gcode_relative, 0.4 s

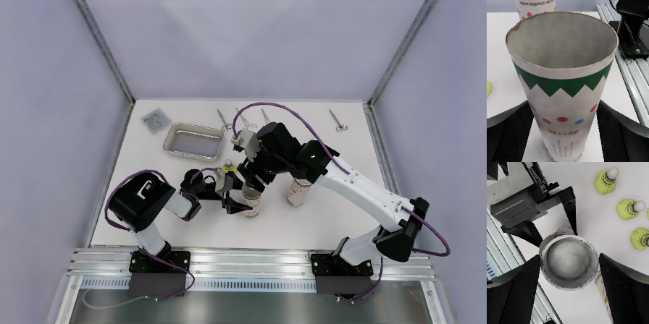R 207 -3 264, 31 61 -73, 89 -45 0, 65. L 192 5 126, -4 -100 0, -100 4 -1, 64. Camera -171 16 963, 52 1 -86, 1 -100 -1

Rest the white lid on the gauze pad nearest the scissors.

T1 G91 G1 X45.8 Y-29.1 Z10.9 A-0.2 B0.4 C-5.5 S60.3
T2 G91 G1 X0.0 Y0.0 Z0.0 A0.0 B0.0 C0.0 S49.9
